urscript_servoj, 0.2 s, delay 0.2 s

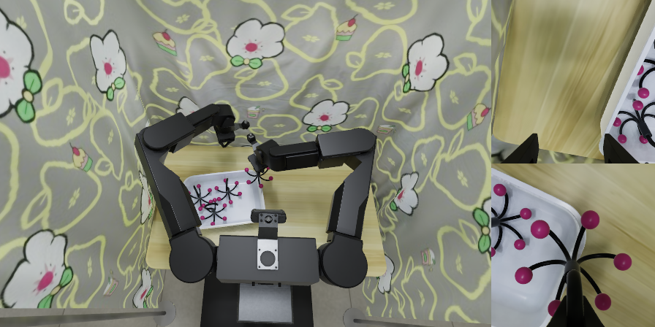R joints -97 14 97 -112 -112 -62 60, 390 20 224, 16 13 -98, 55 -84 -2, 7. L joints 102 -26 -118 72 100 -29 -79, 512 179 201, -8 14 -99, -94 -35 3, 44. Camera -122 45 1209, 46 3 -89, 4 -100 -1
servoj([-1.6985, 0.2501, 1.6959, -1.9508, -1.9499, -1.0907, 1.0409]) # right
rq_move(238) # right
servoj([1.7857, -0.4589, -2.0681, 1.2515, 1.7442, -0.5147, -1.3872]) # left
rq_move(144) # left

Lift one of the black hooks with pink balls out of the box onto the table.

servoj([-1.7161, 0.3723, 1.7591, -1.8624, -1.8989, -0.9148, 1.0682]) # right
rq_move(255) # right
rq_move(141) # left
